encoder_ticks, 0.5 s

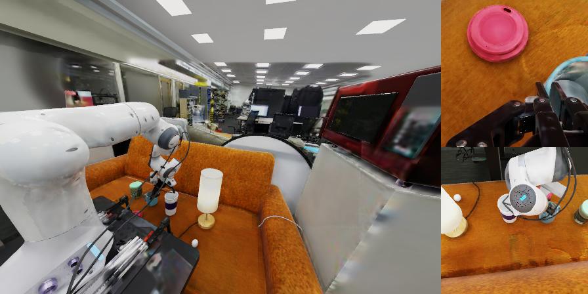R joints 0 82 23 -85 4 140 44, 438 277 82, -47 34 -81, 64 76 -5, 11. Camera -65 -427 817, 87 33 -35, 39 -92 10
2051,2983,2307,1080,2097,3639,2548,11

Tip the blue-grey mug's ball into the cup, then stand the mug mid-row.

2056,2978,2301,1077,2098,3643,2550,0
